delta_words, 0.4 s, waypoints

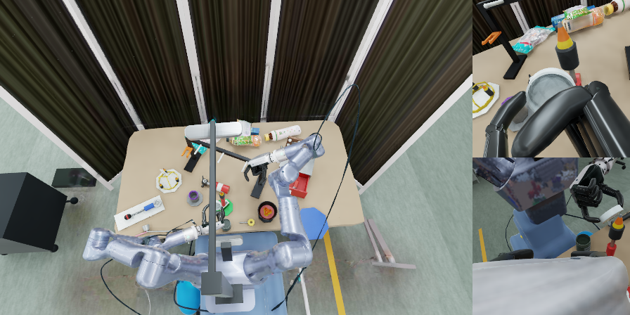R 67 1060 463, -27 52 -81, -88 21 43, 48, tips -12 88 136, -25 122 153, -27 73 96, -43 81 86, -57 79 69. L -114 1151 374, -1 44 90, 95 29 -13, 52, tips 24 79 132, 44 121 147, 37 72 85, 53 78 76, 67 77 62. Camera 1331, -1 88 48, 100 1 0

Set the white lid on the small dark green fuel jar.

R left 36 down 7 near 26 tipnear 4 tipleft 2 open 7t500501499i500500500 L right 24 up 15 away 2 tipaway 12 cw 4 tipleft 2 close 50t500500500i500500500
